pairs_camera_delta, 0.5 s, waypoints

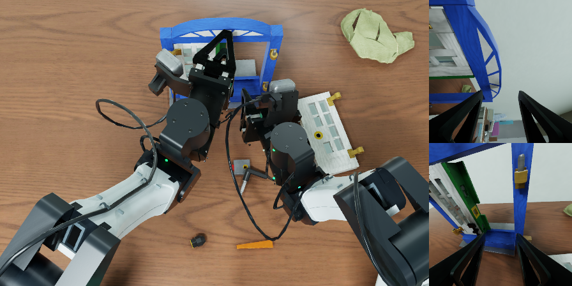R 83 -96 861, -25 -82 52, 96 -14 24, 48. L 18 -158 732, 30 -91 28, 1 -28 -96, 56. Camera 901, 0 -34 -94

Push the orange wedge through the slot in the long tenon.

R: position x=+24 y=-5 z=-9 rotation rx=+1.8 ry=+2.1 rz=+5.7 grip=-1 | L: position x=+0 y=+16 z=+14 rotation rx=-2.7 ry=+0.2 rz=+0.1 grip=+1
